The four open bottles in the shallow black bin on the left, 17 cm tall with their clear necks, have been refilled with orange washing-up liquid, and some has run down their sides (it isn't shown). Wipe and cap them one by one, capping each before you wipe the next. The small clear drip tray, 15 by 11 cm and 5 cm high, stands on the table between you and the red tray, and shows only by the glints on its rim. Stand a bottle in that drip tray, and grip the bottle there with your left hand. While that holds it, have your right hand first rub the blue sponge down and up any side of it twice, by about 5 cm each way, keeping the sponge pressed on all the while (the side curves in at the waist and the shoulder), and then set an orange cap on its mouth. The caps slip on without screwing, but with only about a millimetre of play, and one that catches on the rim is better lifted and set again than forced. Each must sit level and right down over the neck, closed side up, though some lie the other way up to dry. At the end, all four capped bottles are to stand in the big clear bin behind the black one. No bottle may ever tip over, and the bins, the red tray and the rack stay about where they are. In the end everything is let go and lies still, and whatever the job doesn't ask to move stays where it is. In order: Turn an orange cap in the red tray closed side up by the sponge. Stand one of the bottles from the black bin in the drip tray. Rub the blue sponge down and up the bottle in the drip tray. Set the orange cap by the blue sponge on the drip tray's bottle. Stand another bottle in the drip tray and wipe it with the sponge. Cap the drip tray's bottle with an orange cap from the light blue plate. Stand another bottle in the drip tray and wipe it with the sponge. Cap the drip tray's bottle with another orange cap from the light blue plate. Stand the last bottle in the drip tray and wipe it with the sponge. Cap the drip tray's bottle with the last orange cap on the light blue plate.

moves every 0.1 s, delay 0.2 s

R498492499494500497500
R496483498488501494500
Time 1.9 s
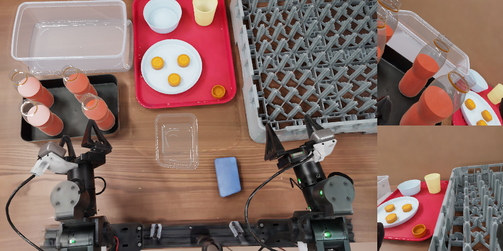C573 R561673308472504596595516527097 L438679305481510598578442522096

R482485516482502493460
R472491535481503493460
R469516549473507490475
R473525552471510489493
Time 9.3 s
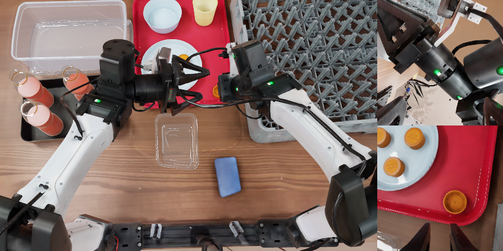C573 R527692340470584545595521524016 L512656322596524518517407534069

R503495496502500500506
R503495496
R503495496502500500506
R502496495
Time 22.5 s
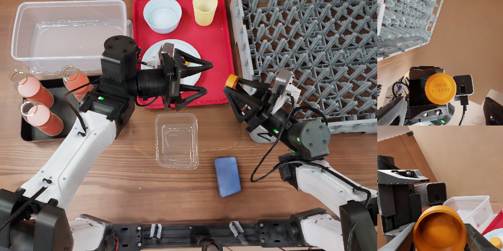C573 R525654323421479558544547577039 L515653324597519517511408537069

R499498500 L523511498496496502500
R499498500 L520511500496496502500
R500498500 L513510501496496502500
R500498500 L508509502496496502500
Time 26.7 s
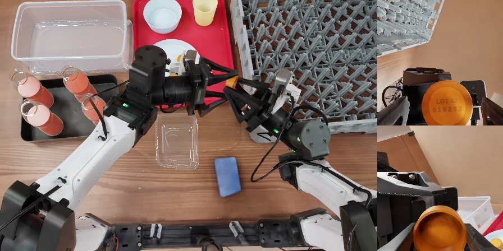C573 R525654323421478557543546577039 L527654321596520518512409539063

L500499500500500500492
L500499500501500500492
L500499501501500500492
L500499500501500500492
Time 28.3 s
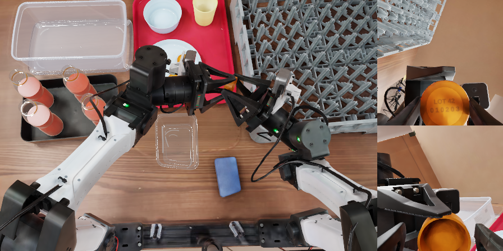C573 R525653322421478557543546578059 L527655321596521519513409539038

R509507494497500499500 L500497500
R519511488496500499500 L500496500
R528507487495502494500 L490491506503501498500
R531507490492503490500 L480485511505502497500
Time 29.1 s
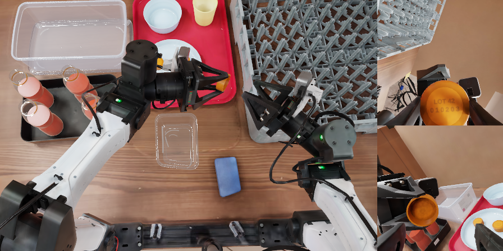C573 R536655321424493564551553567059 L523655323596521517513409538038

R531499506490510470500 L527525482538516516500
R533505509488511468500 L529525482540516517500
R532507510487510468500 L527526485541515517500
R531511510484509468500 L526527487541515516500
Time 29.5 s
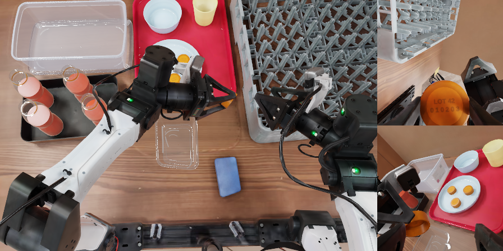C573 R545656318434532568572552546059 L528666315594535505534407512038

R533512509482510468500 L526528488540515517500
R534512509482510468500 L526530488540514517500
R536513508480511468500 L526530489540514517500
R537511507480511469500 L525530489539514518500
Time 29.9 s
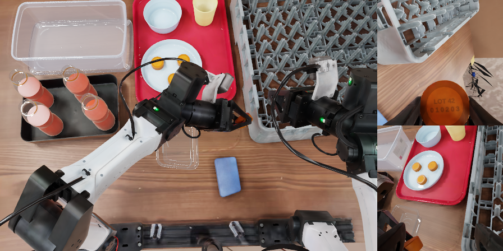C573 R554658319455564562589536527059 L537676306587549501548417472038

R534511506481511472500 L525531491539513518500
R531511505483511475500 L526529492539513517500
R523510505488508482500 L527528493539512517500
R517509505491506487500 L527527493539512517500
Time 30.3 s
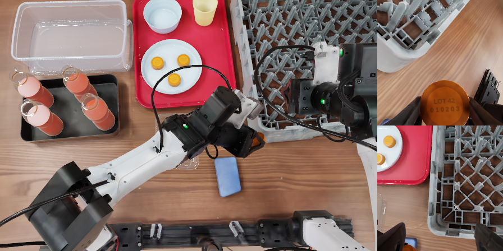C573 R563659321482586548598514511059 L547688298577564504551442437038

R510508502493504492500 L525528494538512517500
R505508500495502496500 L523528495537511517500
R502507499496501498500 L512540499529507514500
R501507498496501498500 L502550501520503512500
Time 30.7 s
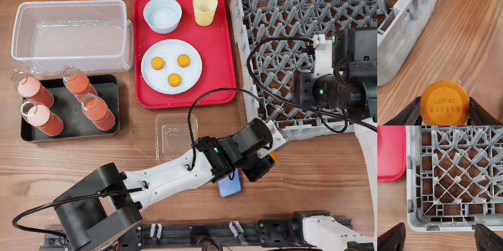C573 R568660322495590543600503505059 L556700289566574512544476413038

R501507498496500498500 L494551505512499509500
R501507498496500499500 L487551504506497508500
R500507498496500499500 L490535504504497505500
R500507498496500499500 L493523503503497503500
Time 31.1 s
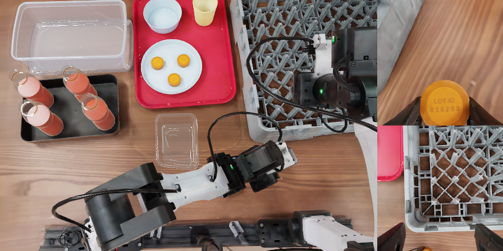C573 R568660322496590543600502505059 L559714288560577522538496408038

R500507498496500499500 L495513502503498502500
R500507498496500499500 L494509501502498502500
R500507498496500499500 L494507500502498502500
R500506499497500499500 L494506500502498502500
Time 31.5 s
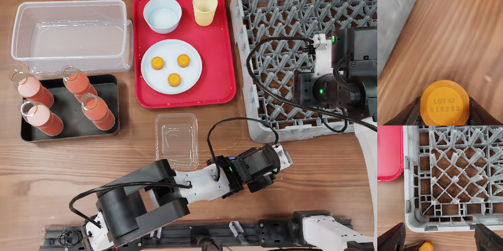C573 R568660322497590543600502505059 L559720289559577524539498408038

R500505500 L494507500502498502500
R500503500 L494507500502498502500
R500503499 L494507501501498502500
R499502499 L493507501501498503500
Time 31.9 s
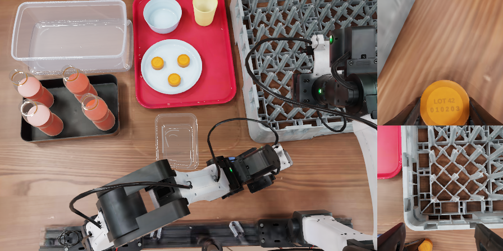C573 R568661322497591541600501505059 L559720289559577524539499408038

R499503499 L493507501501498503500
R500502500 L494506501501498502500
R500502499 L494506501501498502500
R500502500 L494506501501498502500
R500502500 L494506501501498502500
R500502500 L494506501501498502500
R500502499 L494506501501498502500
R500502499 L494506501501498502500
R500502499 L496504501
R500502499 L498503500
R500502499 L498502500
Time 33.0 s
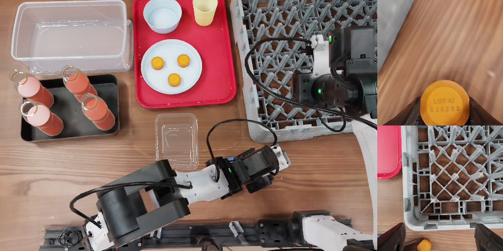C573 R568661322497591541600501505059 L558721289558577525540500408038

R500502499 L498502500
L498502499
L499502499
L498502499
L498502500
L499502499
L499500499500499501520
L500499500500499500520
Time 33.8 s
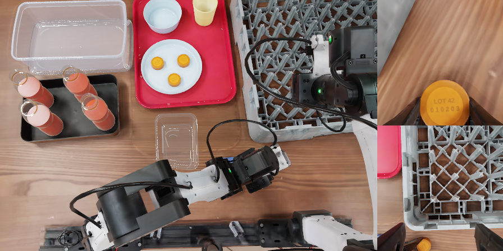C573 R568661322497591541600501505059 L558721289558577526540500408038

L500499500500499500512
hold
L504487502501499498500
L509475504501499497500
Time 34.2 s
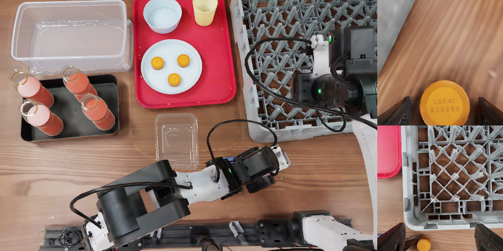C573 R568661322497591541600501505059 L558721289558577526540501408058

L507464503501499497500
L505452502502499495500
R496507487496500500520 L486441505502495494500
R492513475493499499520 L467434508502491494500
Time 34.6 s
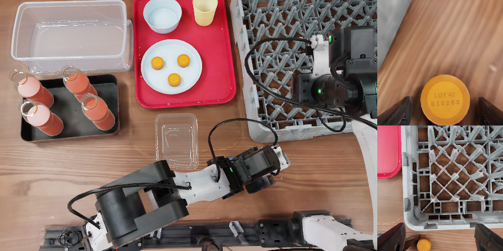C573 R568661322497591541600501505059 L556720288554580524540501408058

R482520469494499499510 L446440511504486492522
R475520470498499500500 L432453516506481491522
R471522470498500500500 L423465518506478493510
R471524472498502500500 L421468518506477493500
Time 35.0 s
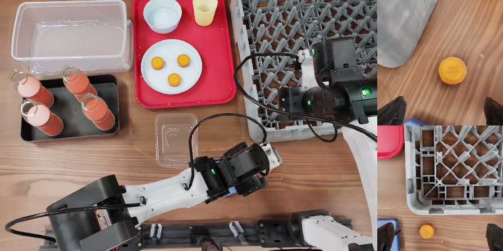C573 R564669314497595531600500508079 L544704288556577530545502411075

R471525472497503500500 L421467518507477493500
R472525472497504500500 L421467518508478493500
R472526473497505500500 L425468515508480492500
R471528474497505500500 L427470512507483492500
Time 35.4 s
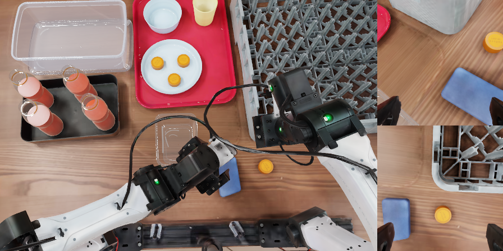C573 R553679302498597523599499513079 L518695291552572546563504422080

R470528473496505501500 L427471511507484493500
R469529472495505501500 L427472511507484493500
R470532472494505501500 L431463511510486492500
R471534472493505501500 L433456510512487492500
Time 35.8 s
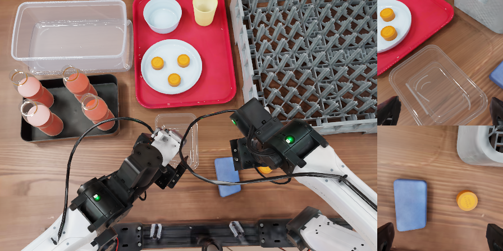C573 R542689291500599517599498516079 L491685296543565563580505441080

R477531482495505502500 L434456508512489493500
R481528492496504503500 L437453507513492494500
R489520498497503503500 L439455507513494495500
R494514498497502502500 L442457507513496496500
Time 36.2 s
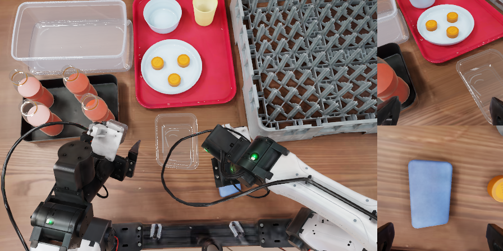C573 R533700283501599511599498515079 L462677300525558577594503467080

R496507498 L460476515511500495500
R496503500 L477493521510502494500
R496501500 L498502520508506497500
R496501500 L508511514503506498500
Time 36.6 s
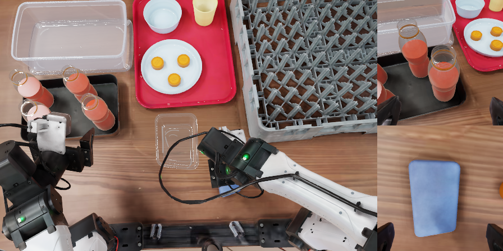C573 R532705283501600509599498513079 L439670304514551585599501483080

R496500500 L510507507501504498500
R496500500 L507502502
R496501500 L503499500
R496501500 L502498500
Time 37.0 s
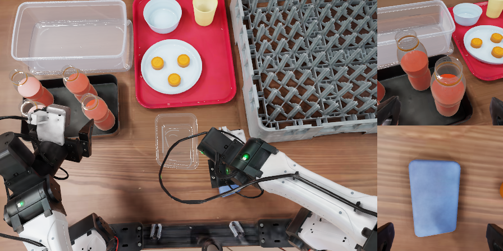C573 R532705283501600509599498513079 L439673309518548586598501479080

R496500500 L502498499
R496500500 L502498499
R496500500 L502498499
R496500500 L502498499
R496500500 L502498499
R497500500 L502499499
L502498499
L502499500
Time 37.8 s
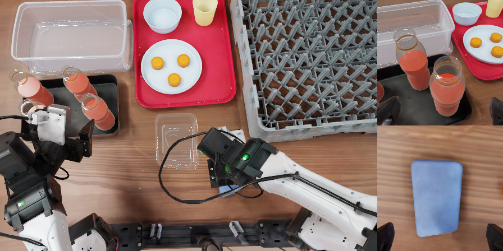C573 R532705283500600509599499513079 L439673309518548586598501479080

L502499500
L502499500
L502499500
hold
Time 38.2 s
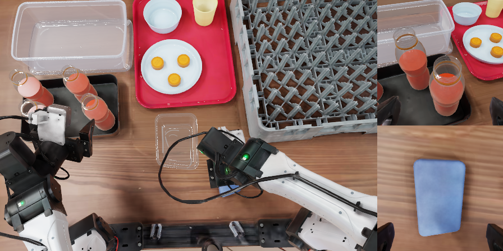C573 R531705283499600508599500513079 L439673309518548586598500479080

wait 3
R500510502 L502507506503500499500
R500520503 L503515512505500499500
R502530501 L506527517506500497500
R504535499498499498500 L508532520506499496500
R505532499498499497500 L508537519504498494500
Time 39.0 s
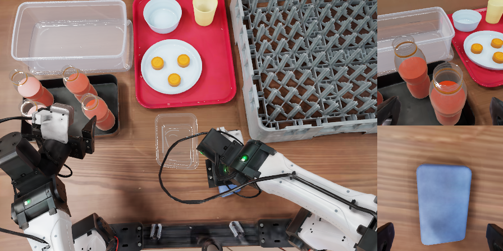C573 R530708283497599510599502513079 L439674312518543588598503478080

R505527498498499497500 L506537517503498493500
R504518499 L503534513501497494500
R504513500 L503529511500498494500
R503507501 L502521507500498496500
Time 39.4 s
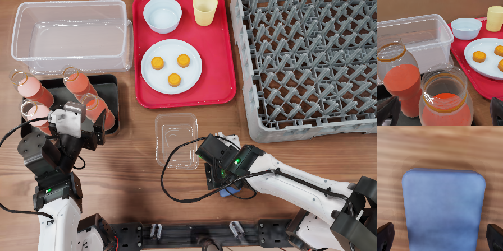C573 R530719283498600509599501513079 L442685321520531593597504477080

R503504501 L501516505499498497500
R502502501499499499491 L500510502499498498491
R502502501499499499491 L499505501499499498491
R501501501500500500482 L498502500499499499482
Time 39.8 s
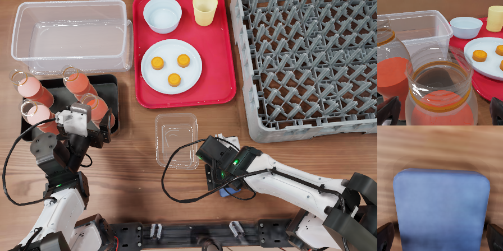C573 R531721283499600508599500513077 L443691323521528594598501478078

R501500501500500500482 L498501500499499500482
R501500501500500500482 L498501500500499500482
R501500501500500500482 L499500500500499500482
R501500501500500500482 L499501500499499500491
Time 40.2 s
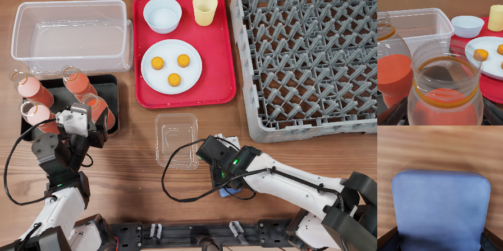C573 R531722283499600508599500513054 L443692323520529594598500479059

R501500501500500500482 L499501500499500500491
R501500501500500500491 L499500500500500500491
R501500501500500500491
R496491504501500501491 L498471505504500501490
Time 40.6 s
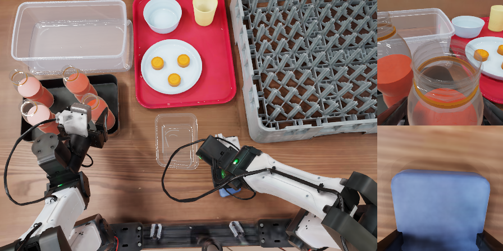C573 R531722283499600508599500513050 L443692323520529594598500479059

R492481508502500503490 L496442509508500503490
R491475508503500503490 L497419508510500503490
R489471509504499504490 L497398510514500505490
R490457508504499504490 L516397502515509505490
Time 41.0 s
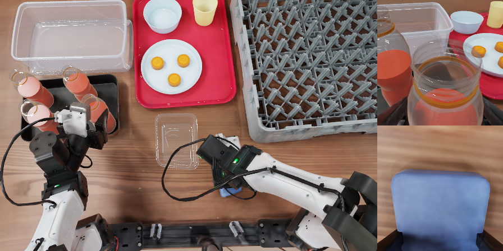C573 R531721283499600508599500513050 L444689322520534592598497479059

R492445507503499504490 L534407493514517505490
R491441517504505505490 L557436483512526504490
R492445527504511505490 L572457477511531503490
R498458542504520503490 L578465473510533502490
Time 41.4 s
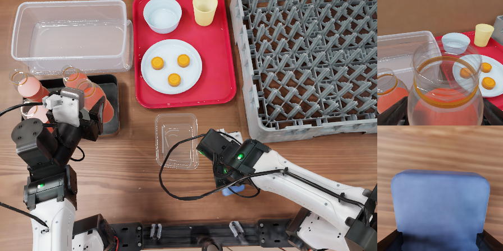C573 R531709284500600507599499513050 L450668322528530591596499471059

R502469553504526501490 L576463473510532501490
R499478558502530500490 L575466474511533500490
R496481558502532500490 L575468475512534500490
R487481556503533500490 L559496482508525499490
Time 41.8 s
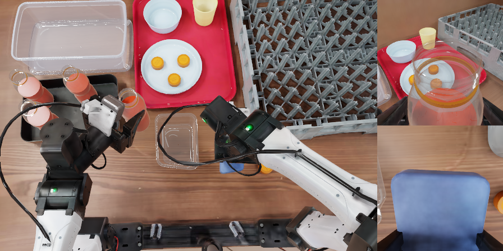C573 R531697297499600509600501492050 L475665313558530576580499440059

R481481554503534500490 L543523487503516499490
R469481549502534500490 L522547493500507500490
R461482546503534501490 L509562497497502501490
R465491533503532500490 L501551501
